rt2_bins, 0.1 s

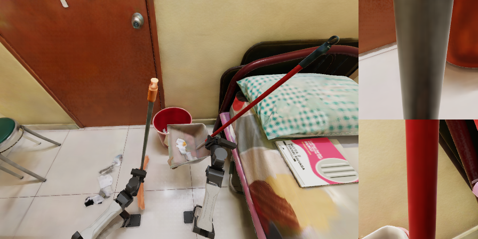R 352 -318 479, 99 -14 -3, -14 -88 -45, 16. L 278 140 184, 94 -13 -31, -21 -95 -25, 15. Camera -86 -115 1209, 62 -3 -78, -5 -100 0

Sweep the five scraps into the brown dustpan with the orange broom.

0 131 126 142 124 123 127 255 128 128 128 128 128 128 255
